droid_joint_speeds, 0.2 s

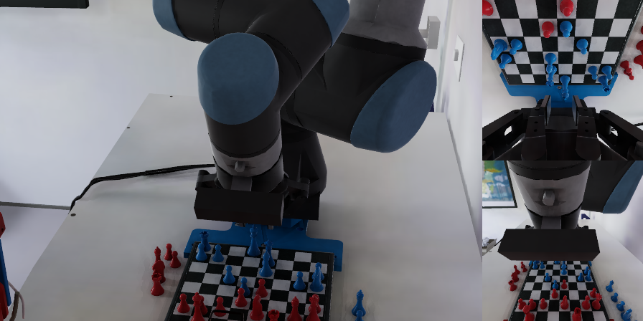R joints -213 -107 155 -110 -106 -28, 135 -9 87, -53 1 -85, -3 -100 0, 28. Camera 937 77 569, -89 -12 -45, -13 99 0

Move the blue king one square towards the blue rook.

[-0.09, 0.05, 0.09, -0.16, -0.04, -0.08, 0.67]
